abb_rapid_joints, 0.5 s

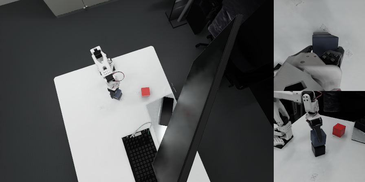R joints -6 -19 24 78 -48, 181 12 90, 14 2 -99, 70 -70 9, 55. Camera 383 61 871, -20 8 -98, 37 93 0
MoveAbsJ [-5.7,-19.2,23.7,77.5,-47.6], vmax, fine, tool0;
g_MoveTo 55.3;

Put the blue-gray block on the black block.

MoveAbsJ [-5.6,-20.2,23.8,76.9,-47.7], vmax, fine, tool0;
g_MoveTo 14.5;
